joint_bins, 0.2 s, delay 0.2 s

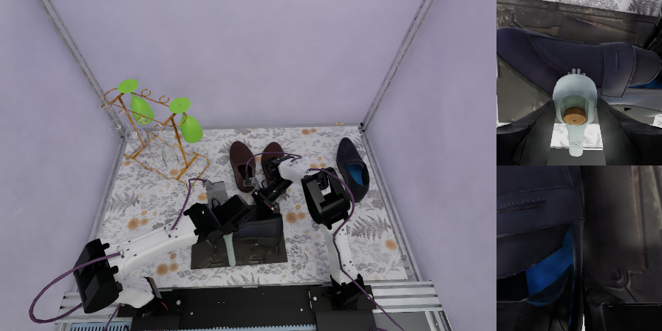R joints 24 132 93 -66 -56 -42, 267 -49 43, -47 69 -55, 61 -19 -77, 8. L joints -58 84 67 -51 -28 -62, 216 66 142, 59 -1 -81, 13 -98 11, 43. Camera -123 -7 973, 56 -1 -83, -2 -100 0

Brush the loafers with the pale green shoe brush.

128 128 128 128 128 128 0 157 120 124 131 154 161 0
